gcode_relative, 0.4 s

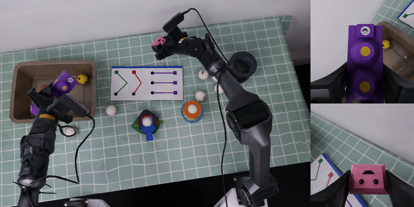R 552 -72 106, 48 49 -73, 59 -79 -14, 49. L 380 279 227, 78 0 -63, -54 -51 -67, 49. Camera 123 6 1002, 22 -3 -97, -14 -99 0

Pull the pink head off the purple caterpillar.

T1 G91 G1 X12.6 Y-3.1 Z-32.7 A-3.8 B-4.3 C4.4 S38.7
T2 G91 G1 X8.8 Y28.6 Z-45.6 A7.4 B11.2 C-4.9 S38.3
